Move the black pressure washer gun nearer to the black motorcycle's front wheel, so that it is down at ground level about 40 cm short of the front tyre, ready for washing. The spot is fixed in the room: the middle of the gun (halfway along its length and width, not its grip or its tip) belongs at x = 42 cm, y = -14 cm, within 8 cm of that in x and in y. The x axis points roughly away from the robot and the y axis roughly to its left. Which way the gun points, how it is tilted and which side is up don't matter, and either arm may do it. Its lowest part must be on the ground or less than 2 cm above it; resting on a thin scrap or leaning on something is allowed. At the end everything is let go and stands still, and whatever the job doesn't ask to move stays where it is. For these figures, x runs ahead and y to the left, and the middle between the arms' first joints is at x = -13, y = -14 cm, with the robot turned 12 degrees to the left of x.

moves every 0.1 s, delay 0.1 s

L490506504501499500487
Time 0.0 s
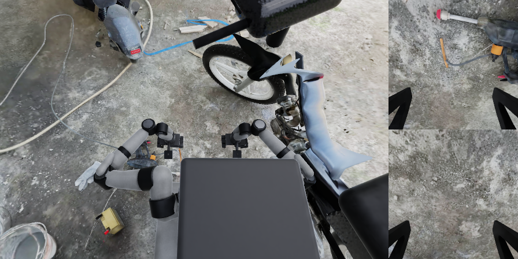C562 R550787371500600499400500500089e607729310 L464787371500600499400500502089e407729311

L479510509503497501487
L469515511504497501493e494491492
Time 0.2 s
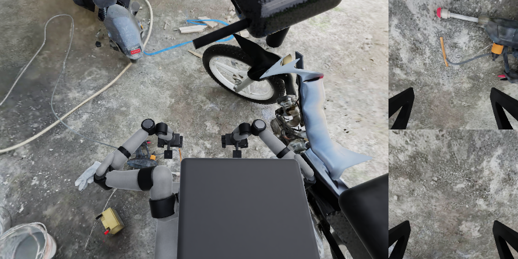C562 R550787371500600499400500500089e607729310 L463788372501600501400500501079e406729311

L466518510503497501500e494491491
L464517511503497501500
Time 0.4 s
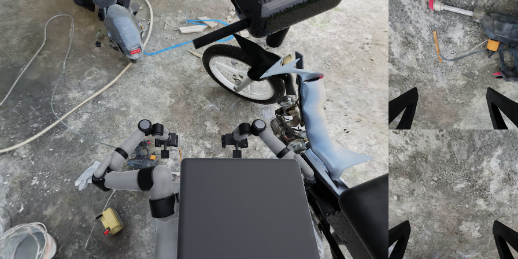C562 R550787371500600499400500500089e607729310 L457791375500600504400500498075e405728309

L467515512504497501500
L466518509504496501500
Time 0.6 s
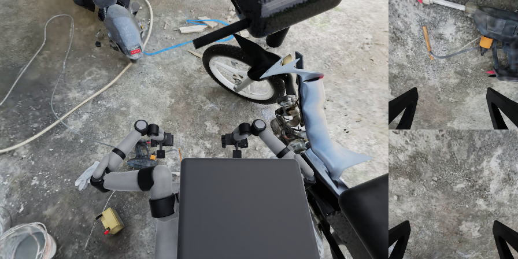C562 R550787371500600499400500500089e607729310 L451794377500600507400500496075e404728308

L467519508503497501500
L466518508503497501500
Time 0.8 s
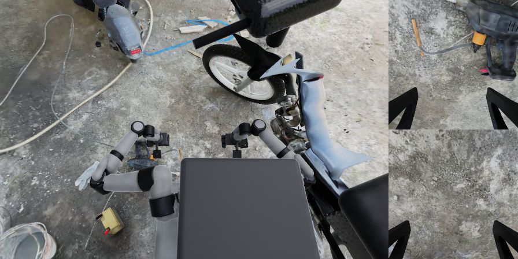C562 R550787371500600499400500500089e607729310 L445798380499599510400500494075e404729306

L467519509503497500500
L469518508503497500500
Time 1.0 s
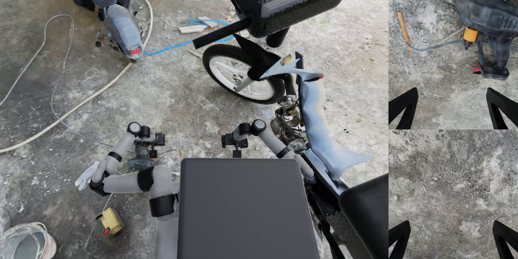C562 R550787371500600499400500500089e607729310 L438801382498599513400500492075e403731305

L468519509503496501500
L471519509503497500500
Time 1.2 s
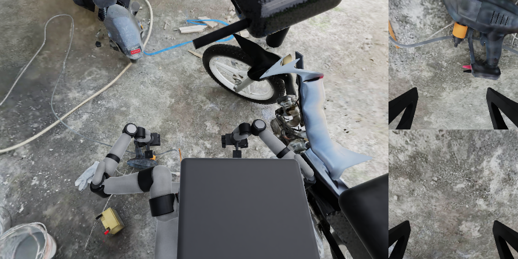C562 R550787371500600499400500500089e607729310 L431804384497599515401498489075e403733304

L472519509503497499500
L473520509503497499500
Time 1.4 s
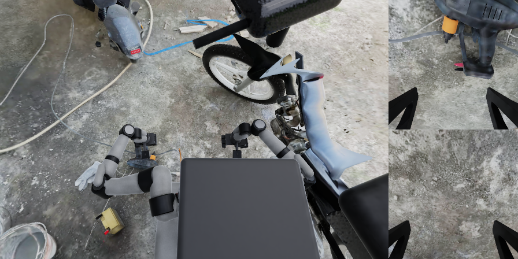C562 R550787371500600499400500500089e607729310 L424808386496598518401498487075e404736303

L474522509503497499500
L474522509503498499500
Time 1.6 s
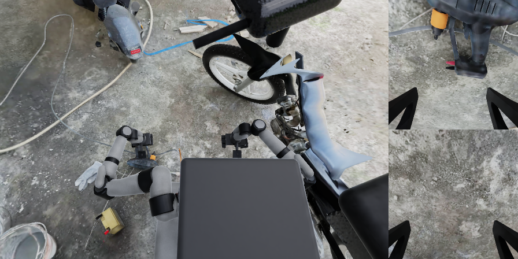C562 R550787371500600499400500500089e607729310 L418812388495598520401499484075e405740303

L476524508502498499500
L478525508502498499500
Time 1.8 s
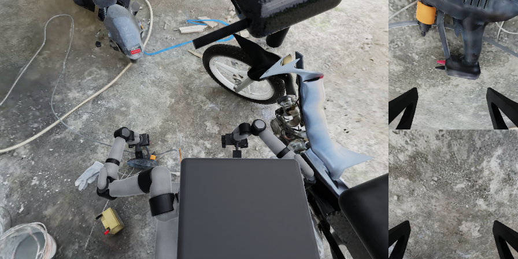C562 R550787371500600499400500500089e607729310 L412816390495597523401499483075e406744303

L481522509502498499500
L489512508
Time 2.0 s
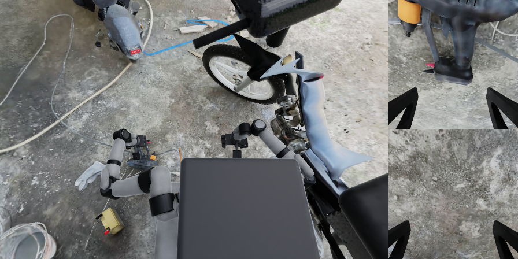C562 R550787371500600499400500500089e607729310 L407822390495597523402499481075e408747304

L495510508
L495510510503499500500
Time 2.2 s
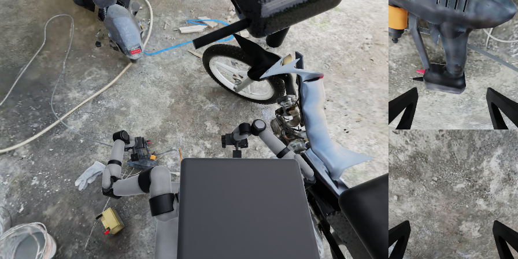C562 R550787371500600499400500500089e607729310 L405826390495598522402499481075e410748305

L495511510503499500500
L495510507
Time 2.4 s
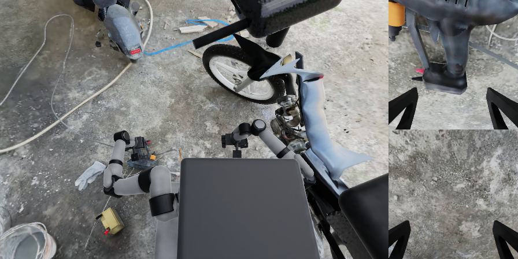C562 R550787371500600499400500500089e607729310 L404829391495597523402499481075e410749307

L497506508
L498502510503499499500
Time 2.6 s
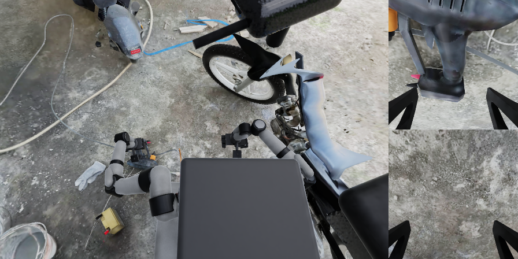C562 R550787371500600499400500500089e607729310 L403831391495597522402499481075e411749308

L498502509503499499500
L498503507
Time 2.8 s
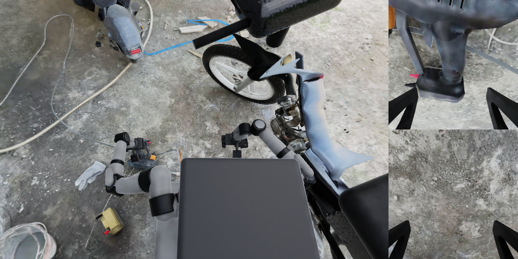C562 R550787371500600499400500500089e607729310 L402832391495597523402500480075e412749308

L498503507
L498502507
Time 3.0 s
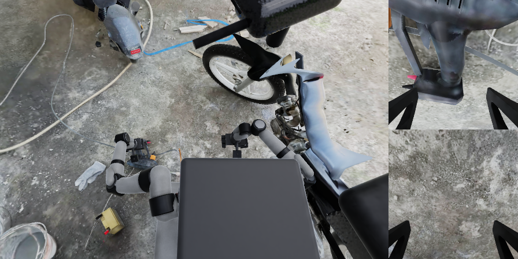C562 R550787371500600499400500500089e607729310 L402834391495597523402500480075e412750309

L499500508
L500498508
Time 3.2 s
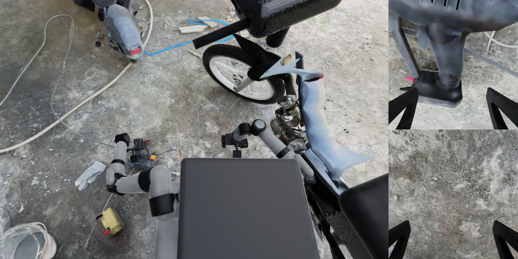C562 R550787371500600499400500500089e607729310 L401835391495597523402500480075e413750309

L501498507
L500497507
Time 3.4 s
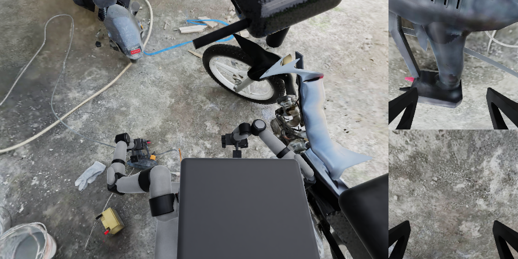C562 R550787371500600499400500500089e607729310 L401835392495597523402500480075e413750310

L500497506
L500497506
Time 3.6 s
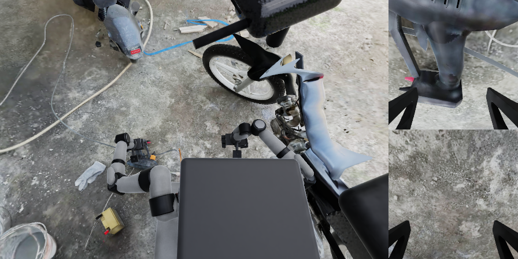C562 R550787371500600499400500500089e607729310 L401835392495597523402500480075e413750310

L500497506
L500497506
L501497506
L500497506
L500497506
L501497506
L500497506
L500497506
L504509505503499501500
L507521505504499501500
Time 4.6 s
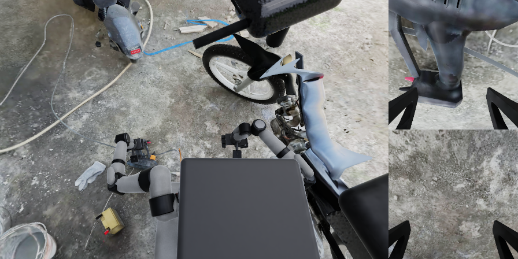C562 R550787371500600499400500500089e607729310 L401835392495597524402500480075e413750310

L507528503
L505530498
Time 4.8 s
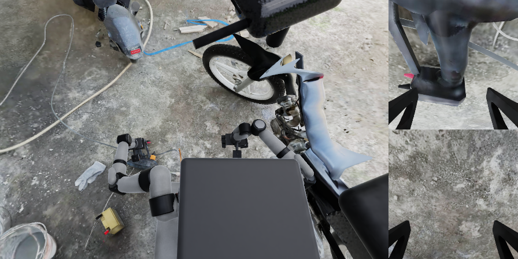C562 R550787371500600499400500500089e607729310 L402839394494596527402499480075e415752310

L503521502
L502513506e507495514
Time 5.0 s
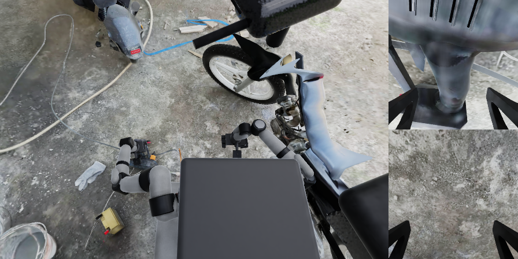C562 R550787371500600499400500500089e607729310 L403846391494597525402499479075e417754311

L502507510e506491515
L500502511503499500500
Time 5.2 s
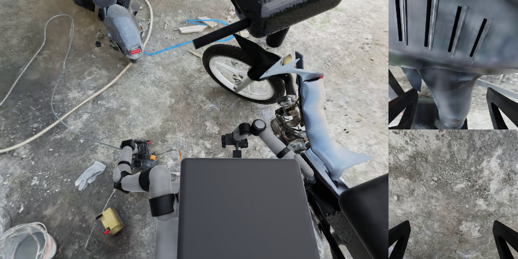C562 R550787371500600499400500500089e607729310 L403851390494597524402499480075e418754313

L500501511503499500500
L501502508
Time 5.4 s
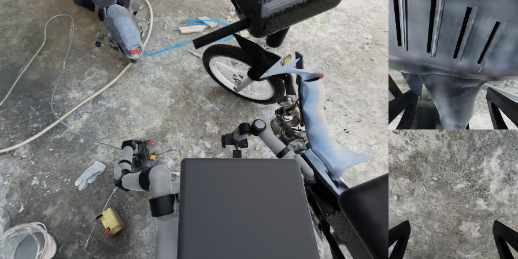C562 R550787371500600499400500500089e607729310 L403852391494597524402499479075e419753315

L501503507e506492513
L501502509e507490515
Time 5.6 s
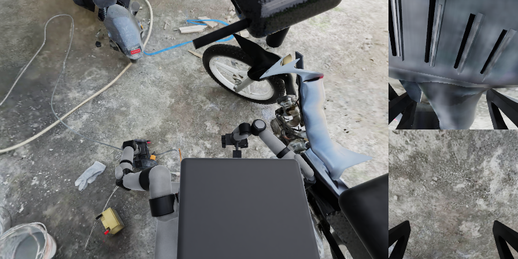C562 R550787371500600499400500500089e607729310 L403853390494597524402499479075e420753316

L501499510
L503498512503500499500
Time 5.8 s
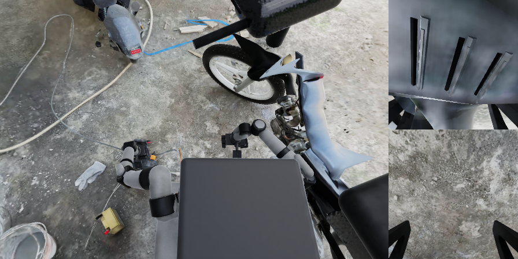C562 R550787371500600499400500500089e607729310 L403855390494597524402499479075e421752319

L502498509
L500497507
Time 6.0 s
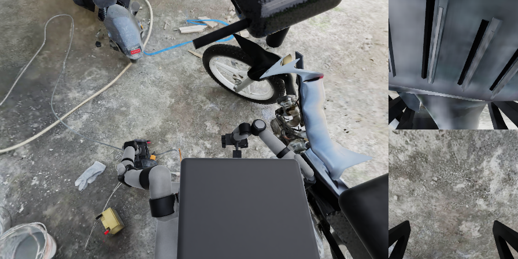C562 R550787371500600499400500500089e607729310 L404855391494597524402500479075e422752320

L500496508e501495505
L500496508
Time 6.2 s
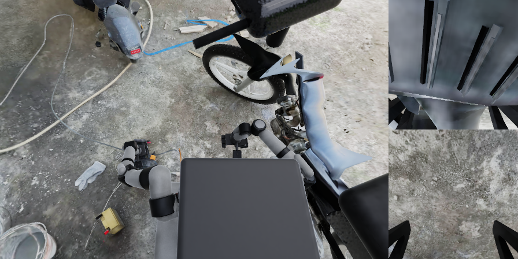C562 R550787371500600499400500500089e607729310 L403855391494597524402500479075e423752320

L500494508
L502496508
